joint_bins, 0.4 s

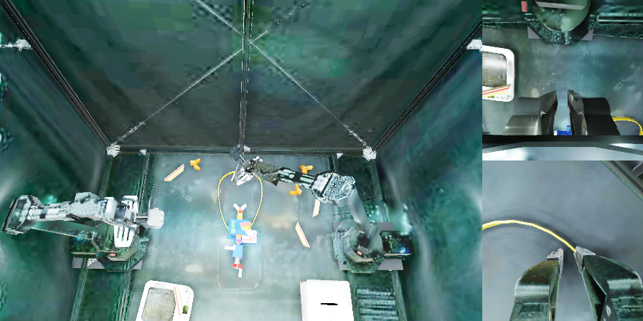R joints -33 34 -3 -10 33 23, 311 -5 18, 31 29 -91, 68 -74 -1, 9. L joints -2 -44 26 1 102 -4, 3 337 276, 1 -8 -100, 100 2 1, 10. Camera -226 20 1231, 44 -2 -90, 1 -100 2

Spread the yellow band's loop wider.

128 128 128 128 128 128 47 128 128 128 128 128 128 48
